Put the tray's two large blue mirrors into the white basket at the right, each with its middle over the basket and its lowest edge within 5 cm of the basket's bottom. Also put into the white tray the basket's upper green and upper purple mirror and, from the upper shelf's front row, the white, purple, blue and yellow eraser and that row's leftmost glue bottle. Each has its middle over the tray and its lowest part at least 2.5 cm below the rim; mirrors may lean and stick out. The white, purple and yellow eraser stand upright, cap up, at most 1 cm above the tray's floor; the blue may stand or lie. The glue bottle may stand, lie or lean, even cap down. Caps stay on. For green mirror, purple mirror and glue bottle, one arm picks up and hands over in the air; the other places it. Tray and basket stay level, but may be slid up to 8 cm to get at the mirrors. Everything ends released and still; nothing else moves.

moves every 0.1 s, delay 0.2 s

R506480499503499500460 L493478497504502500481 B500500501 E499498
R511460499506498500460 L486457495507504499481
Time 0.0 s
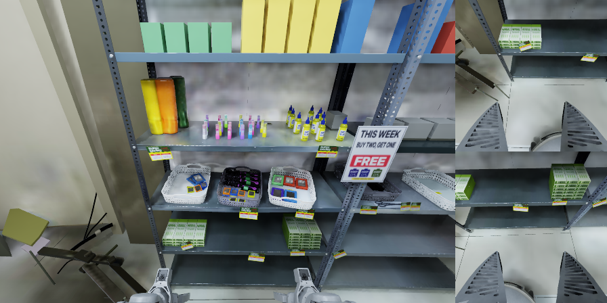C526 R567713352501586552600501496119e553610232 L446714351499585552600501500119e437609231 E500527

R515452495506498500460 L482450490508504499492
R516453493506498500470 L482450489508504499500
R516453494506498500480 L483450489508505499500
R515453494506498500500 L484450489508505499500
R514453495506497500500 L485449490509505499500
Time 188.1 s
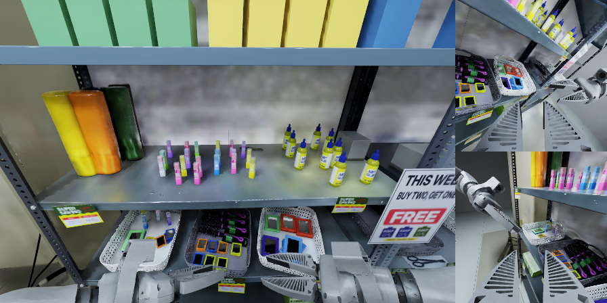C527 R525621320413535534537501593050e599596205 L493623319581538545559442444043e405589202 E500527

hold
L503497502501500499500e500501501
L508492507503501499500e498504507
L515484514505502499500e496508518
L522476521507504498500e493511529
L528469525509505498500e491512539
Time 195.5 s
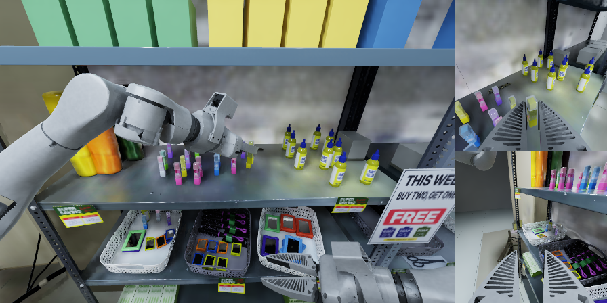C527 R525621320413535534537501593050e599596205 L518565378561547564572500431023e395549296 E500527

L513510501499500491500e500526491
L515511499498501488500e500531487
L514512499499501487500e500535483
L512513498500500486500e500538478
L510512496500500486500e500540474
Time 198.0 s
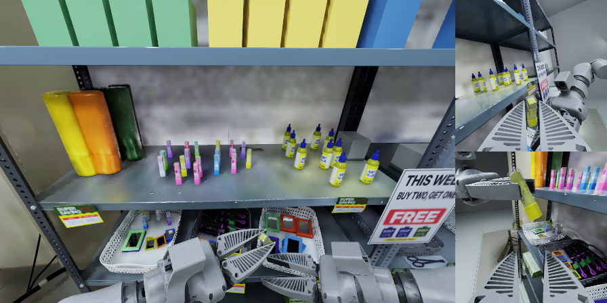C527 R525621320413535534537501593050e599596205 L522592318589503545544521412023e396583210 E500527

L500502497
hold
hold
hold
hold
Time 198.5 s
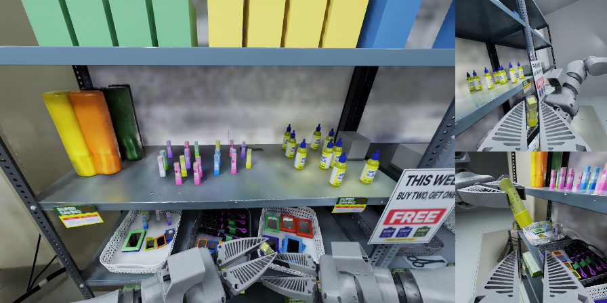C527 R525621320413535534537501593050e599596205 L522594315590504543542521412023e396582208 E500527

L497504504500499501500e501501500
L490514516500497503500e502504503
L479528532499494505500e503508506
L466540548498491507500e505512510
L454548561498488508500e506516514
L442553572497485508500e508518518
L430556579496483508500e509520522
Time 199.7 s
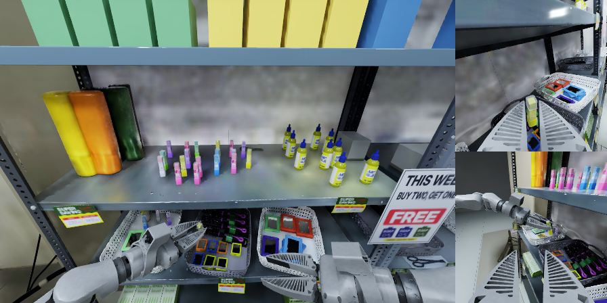C527 R525621320413535534537501593050e599596205 L472637367562528573569524432023e402595222 E500527

L420544556492481499500e513515538
L430542547492482497500e513512538
L441540539491484495500e512509538
L452536532492486495500e511506536
L465531526493489495500e510504533
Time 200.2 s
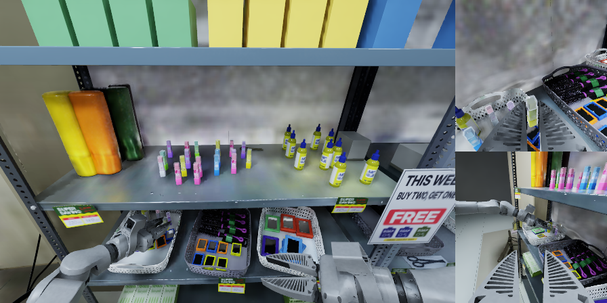C527 R525621320413535534537501593050e599596205 L431662394536540584588515455023e408603239 E500527

L476527520493491495500e509502529
L485522516494493495500e508501524
L491516511496495496500e506500518
L496508507498497497500e503500511
L499502503e501500505
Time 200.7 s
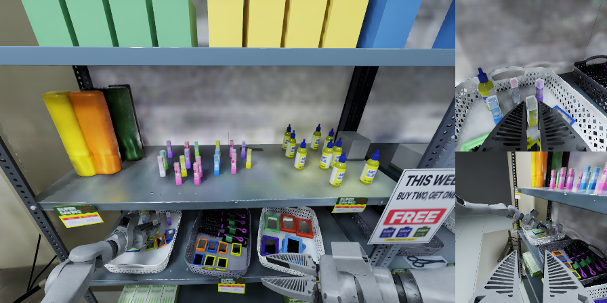C527 R525621320413535534537501593050e599596205 L416677404525548584595503470023e412604253 E500527

hold
hold
hold
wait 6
L500500501500500500522
L500500500500500500522
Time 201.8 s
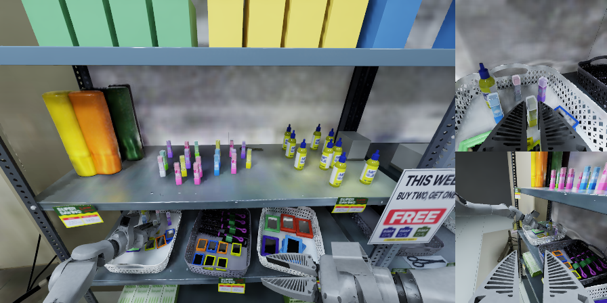C527 R525621320413535534537501593050e599596205 L415679405524549584596501472023e413604255 E500527

L500501500500500500513
hold
hold
hold
hold
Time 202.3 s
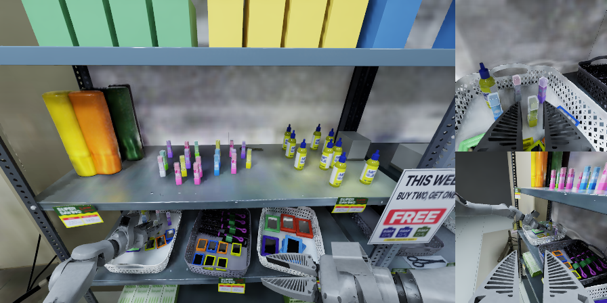C527 R525621320413535534537501593050e599596205 L415679405524549584596501472042e412604254 E500527

L496488486
L492475471
L485470460
L482468458
L489483473
L499499488
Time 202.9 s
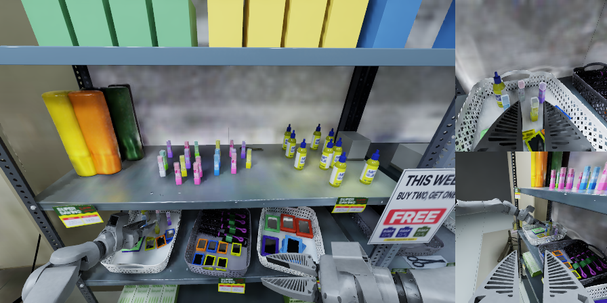C527 R525621320413535534537501593050e599596205 L410667395524548585596501473042e410605244 E500527

L501503496
L501501499
hold
hold
hold
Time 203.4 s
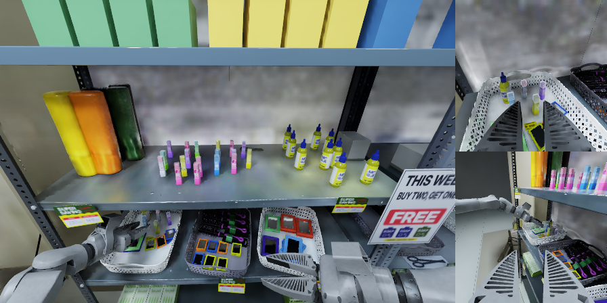C527 R525621320413535534537501593050e599596205 L408664391524549584596501472042e409603238 E500527

hold
hold
hold
hold
hold
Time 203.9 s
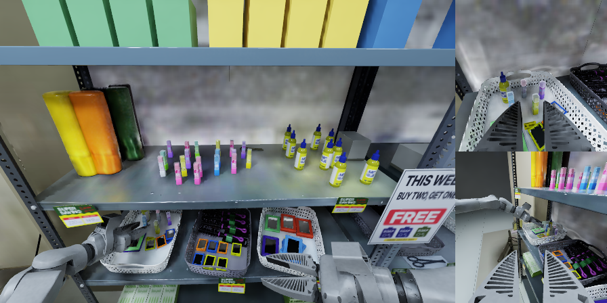C527 R525621320413535534537501593050e599596205 L409664391524549584596501472042e409603238 E500527

hold
hold
hold
hold
hold
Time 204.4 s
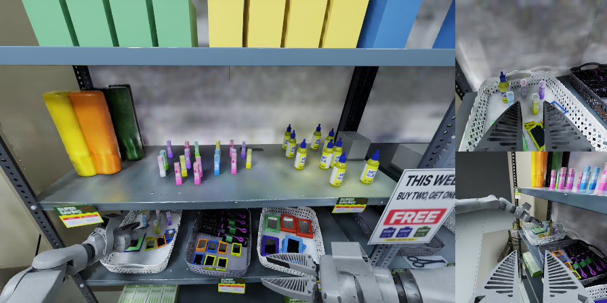C527 R525621320413535534537501593050e599596205 L409664391524549584596501472042e409603238 E500527

done
